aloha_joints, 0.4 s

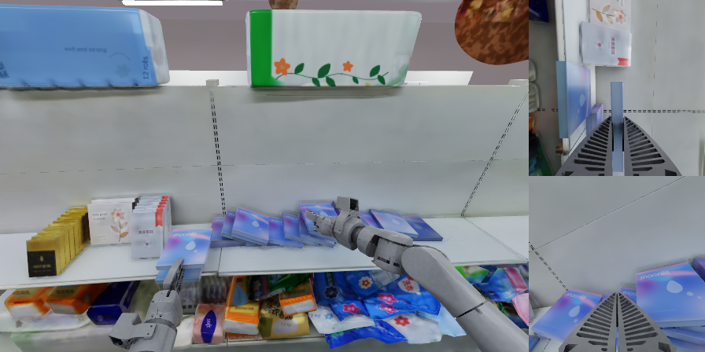R joints -72 -34 -8 -114 61 -32 -12, 526 -149 162, 86 37 -35, 23 -90 -38, 0. L joints 109 30 17 -116 -114 -28 -23, 344 268 113, 100 5 -3, 3 1 100, 16. Base. Camera -109 25 649, 89 -2 -46, -2 -100 0
[1.910, 0.521, 0.289, -2.021, -1.990, -0.496, -0.394, 0.13, -1.261, -0.591, -0.135, -1.988, 1.072, -0.562, -0.208, 0.00, 0.000, 0.000, 0.000]

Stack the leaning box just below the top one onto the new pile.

[1.849, 0.521, 0.268, -1.754, -2.091, -0.353, -0.570, 0.00, -1.261, -0.591, -0.135, -1.988, 1.072, -0.562, -0.208, 0.00, 0.000, 0.000, 0.000]
